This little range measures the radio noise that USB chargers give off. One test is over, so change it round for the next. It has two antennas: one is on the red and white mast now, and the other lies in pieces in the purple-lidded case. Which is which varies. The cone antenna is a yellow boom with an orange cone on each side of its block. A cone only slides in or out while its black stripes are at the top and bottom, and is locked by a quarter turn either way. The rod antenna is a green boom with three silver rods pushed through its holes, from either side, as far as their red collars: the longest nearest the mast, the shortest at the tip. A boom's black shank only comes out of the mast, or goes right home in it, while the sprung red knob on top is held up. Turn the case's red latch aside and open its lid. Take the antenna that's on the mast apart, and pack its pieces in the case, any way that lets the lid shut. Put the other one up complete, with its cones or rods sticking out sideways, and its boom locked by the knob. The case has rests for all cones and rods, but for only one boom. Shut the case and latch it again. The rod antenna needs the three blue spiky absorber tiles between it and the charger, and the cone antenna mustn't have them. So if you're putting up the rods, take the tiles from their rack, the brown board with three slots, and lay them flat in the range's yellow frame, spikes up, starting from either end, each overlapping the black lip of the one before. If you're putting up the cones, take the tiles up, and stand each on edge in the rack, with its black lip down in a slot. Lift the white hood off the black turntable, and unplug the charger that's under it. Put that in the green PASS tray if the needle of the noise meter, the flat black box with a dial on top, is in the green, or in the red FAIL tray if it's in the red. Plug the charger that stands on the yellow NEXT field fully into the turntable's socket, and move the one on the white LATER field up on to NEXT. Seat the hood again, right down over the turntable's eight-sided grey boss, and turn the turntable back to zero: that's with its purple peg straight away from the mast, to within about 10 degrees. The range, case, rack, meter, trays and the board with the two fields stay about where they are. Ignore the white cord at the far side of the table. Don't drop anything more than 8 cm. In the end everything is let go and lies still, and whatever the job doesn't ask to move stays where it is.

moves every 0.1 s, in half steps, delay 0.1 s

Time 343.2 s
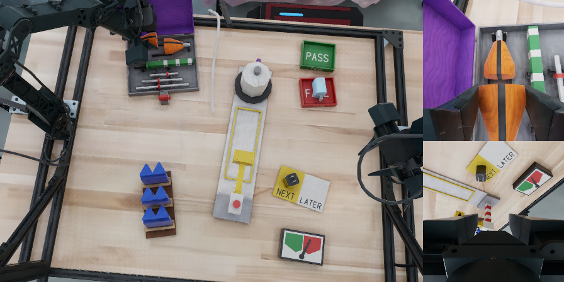C574 R581682290446582478535498406041 L466723387555582513508510401042

L574478451498508503490
L584472434498508503490
L592468418496510502490
L595464401498510503490
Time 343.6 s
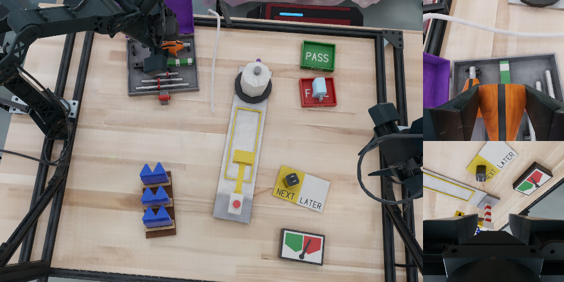C574 R581682290446582478535498406041 L481719376554584508502509400042

L592462385499510502490
L586460369500512500490
L576456359498512499490
L563456353497510498490
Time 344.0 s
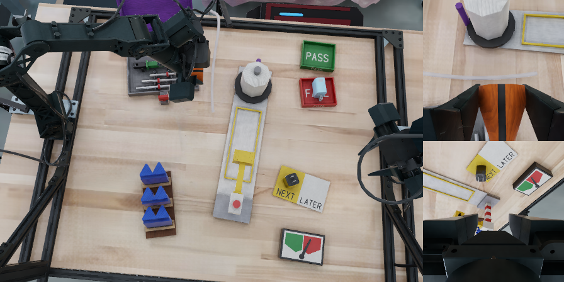C574 R581682290446582478535498406041 L497712356553585504495509401042

L550458351498510496490
L536460356498510496490
L522462364498510496490
L512468379498508496490
